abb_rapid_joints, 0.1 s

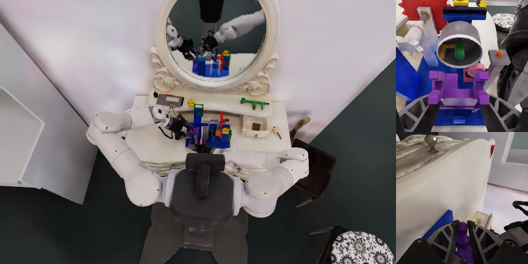R joints -31 -44 -18 -114 -47 17 3, 339 73 49, 42 79 -44, 1 49 87, 14. L joints -17 -46 53 -92 -69 -10 -37, 407 80 79, -1 -73 -68, -100 1 1, 44. Camera -199 12 1242, 47 2 -88, 6 -100 1
T_ROB_R: MoveAbsJ [-31.3,-43.6,-18.0,-114.3,-47.0,17.2,3.3], vmax, fine, tool0;
T_ROB_R: g_MoveTo 14.5;
T_ROB_L: MoveAbsJ [-17.0,-45.5,53.4,-92.2,-69.1,-9.6,-37.2], vmax, fine, tool0;
T_ROB_L: g_MoveTo 44.5;

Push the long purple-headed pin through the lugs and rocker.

T_ROB_R: MoveAbsJ [-31.3,-43.6,-18.0,-114.3,-47.0,17.3,3.3], vmax, fine, tool0;
T_ROB_R: g_MoveTo 0.0;
T_ROB_L: MoveAbsJ [-15.6,-44.9,53.2,-91.0,-69.5,-12.2,-38.1], vmax, fine, tool0;
T_ROB_L: g_MoveTo 41.4;
